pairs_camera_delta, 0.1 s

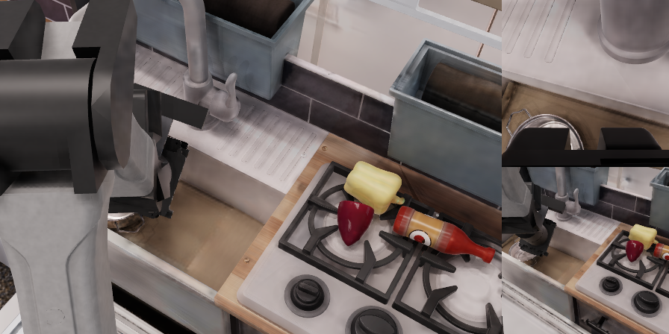R -140 46 843, -2 -5 100, 94 33 3, 3. Camera 775, 0 -58 -81

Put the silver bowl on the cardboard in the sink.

position x=+2 y=+0 z=+1 rotation rx=-0.3 ry=+0.7 rz=-0.1 grip=-3
